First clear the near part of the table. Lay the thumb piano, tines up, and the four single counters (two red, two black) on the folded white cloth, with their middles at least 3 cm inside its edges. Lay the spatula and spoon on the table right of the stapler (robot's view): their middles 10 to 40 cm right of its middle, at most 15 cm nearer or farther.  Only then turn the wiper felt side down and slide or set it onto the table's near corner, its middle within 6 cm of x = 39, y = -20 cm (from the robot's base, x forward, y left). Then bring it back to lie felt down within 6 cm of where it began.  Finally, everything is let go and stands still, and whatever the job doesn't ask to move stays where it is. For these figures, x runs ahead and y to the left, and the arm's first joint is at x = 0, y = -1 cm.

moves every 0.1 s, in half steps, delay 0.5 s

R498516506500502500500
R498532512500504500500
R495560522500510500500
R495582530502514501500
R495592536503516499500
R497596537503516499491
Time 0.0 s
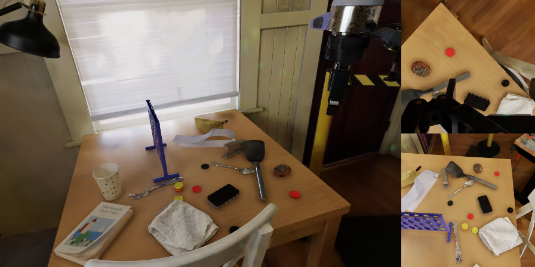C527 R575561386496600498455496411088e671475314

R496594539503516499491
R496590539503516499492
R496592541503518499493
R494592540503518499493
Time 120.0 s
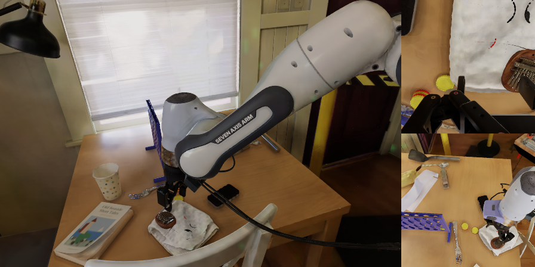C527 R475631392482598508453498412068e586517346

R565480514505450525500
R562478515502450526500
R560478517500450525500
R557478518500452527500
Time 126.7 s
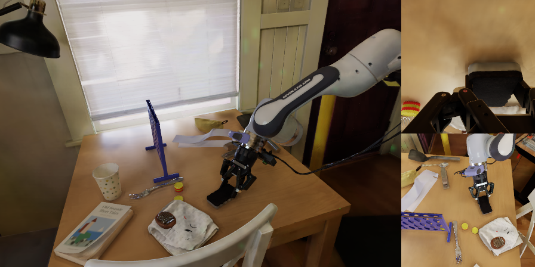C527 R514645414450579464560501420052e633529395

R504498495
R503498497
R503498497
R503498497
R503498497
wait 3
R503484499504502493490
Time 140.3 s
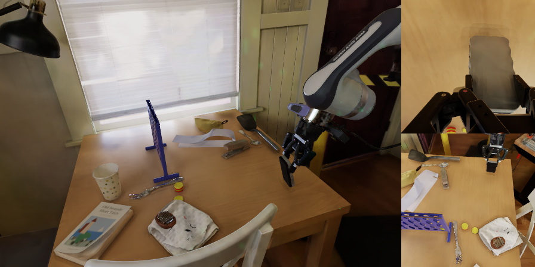C527 R566624419469595495516500401052e641485359

R533528489502512446490
R530530491502512446490
R527538494503510444490
R526546498501510444490
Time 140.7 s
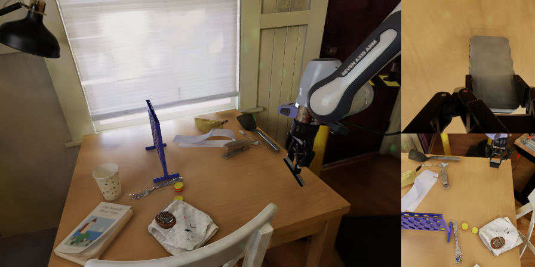C527 R572625415496600500509500400052e635482353

R523554499499510443490
R520560502498510445490
R519564506499510443490
R518566508499510443490
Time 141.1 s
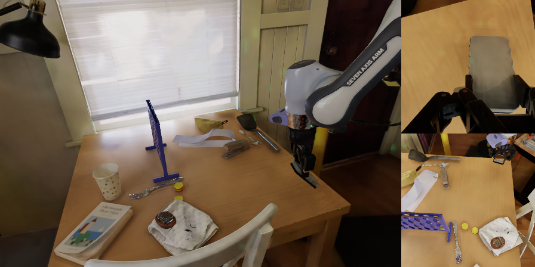C527 R577625411523597501502500400052e630484352

R513568511497510442490
R511570512497510442490
R505574516497508449490
R502574520499506456490
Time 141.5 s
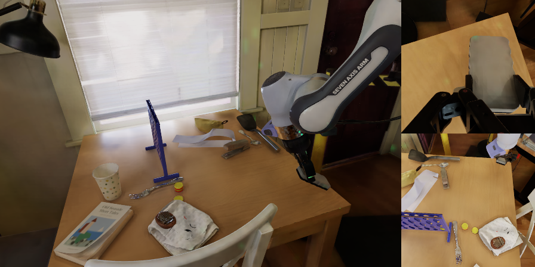C527 R581628407548588497496499400052e621490357

R502570521499504464490
R504562522501502471490
R504556522500500479490
R504550520501498484490
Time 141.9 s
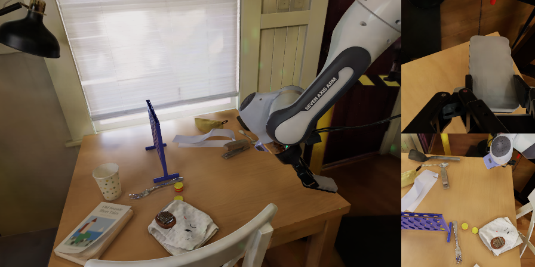C527 R583631406566575492490498400052e612498362

R505548518502498488490
R505548516502496488490
R508544515503496490490
R508540513503496490490
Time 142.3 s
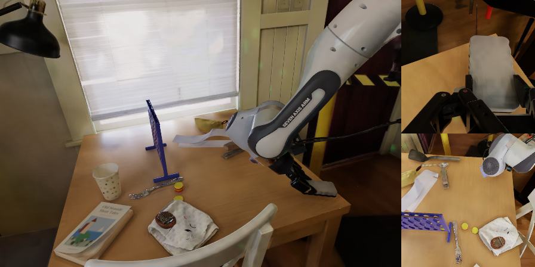C527 R583637406575566489487498401052e604508366

R509534511503496490490
R509532511503496490490
R509530511503496490490
R511530512502496492490
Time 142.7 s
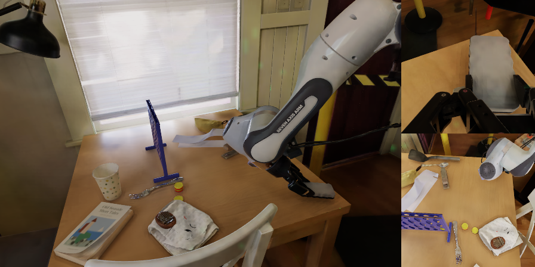C527 R582640407575565488487498401052e602511367

R508530509501498492490
R507524504
R503514503
R499504502
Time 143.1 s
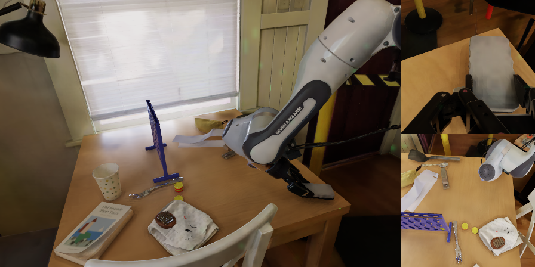C527 R582640407576564489487499401052e602513368

hold
hold
hold
hold
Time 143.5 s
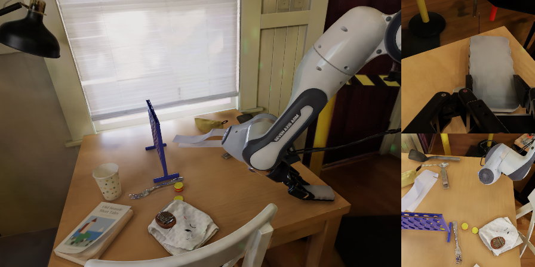C527 R584644408579561490488500401052e600516369

hold
R500500500499500502529
R500500500499500502529
R500500500499500502529
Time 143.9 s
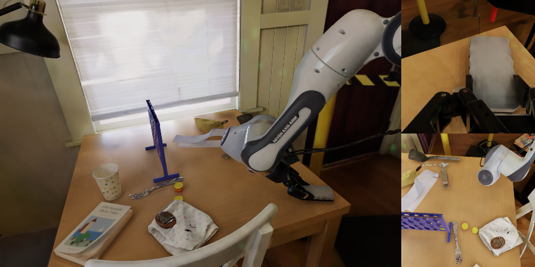C527 R584644408579561490488500401052e600517369

R501500498499500502522
R501500498499500502514
R501500498499500502505
hold
hold
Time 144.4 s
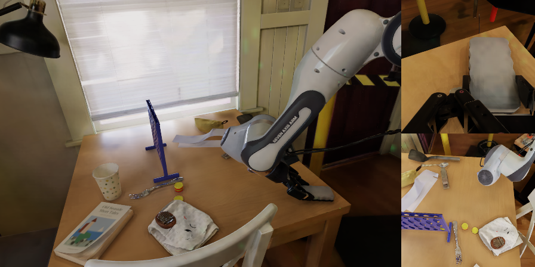C527 R584644408579561490488500401067e600517369

hold
R503498497
R503498497
R503498497
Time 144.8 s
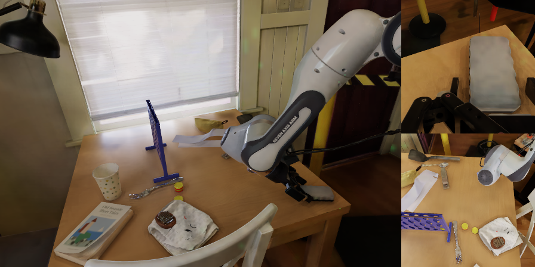C527 R583644409578561490488500401081e600517369

R503498499
R503494499501500509500
R504492499503500518500
R508486496503500530500
R513480493505500537500
R518480489503500543500
R522482484503500545500
R519490481502500547500
R517496478502498547500
